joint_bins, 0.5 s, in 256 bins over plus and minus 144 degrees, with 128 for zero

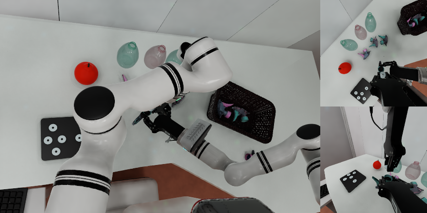R joints 44 88 -11 104 127 58 123, 331 -27 139, 66 60 -45, 67 -74 -1, 31. L joints -92 -110 -65 -52 -66 97 164, 334 -19 201, 1 0 -100, -74 -67 -1, 25. Camera 158 207 861, 24 -35 -91, -10 -94 34

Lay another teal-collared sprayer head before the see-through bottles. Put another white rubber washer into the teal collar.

128 128 128 128 128 128 128 0 128 126 129 131 129 126 130 88
